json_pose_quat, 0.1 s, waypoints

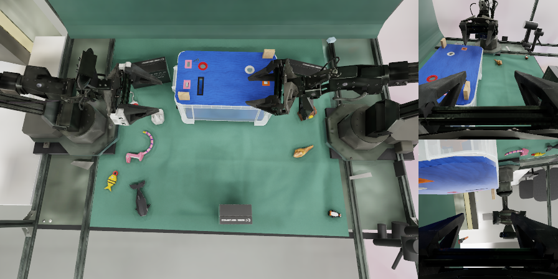R 47 -76 222, 7 90 -43, -99 13 10, 74. L -3 178 289, 2 -100 -7, -100 -2 8, 74. Camera -302 24 873, 30 2 -95, 2 -100 -1
{"right": {"position": [0.047, -0.076, 0.222], "rotation": [0.371, -0.538, 0.652, 0.385], "gripper": 0.074}, "left": {"position": [-0.003, 0.178, 0.289], "rotation": [0.496, 0.541, -0.493, 0.467], "gripper": 0.074}}

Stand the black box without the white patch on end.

{"right": {"position": [0.097, -0.094, 0.226], "rotation": [0.376, -0.538, 0.652, 0.381]}, "left": {"position": [-0.003, 0.178, 0.290], "rotation": [0.497, 0.541, -0.492, 0.467]}}
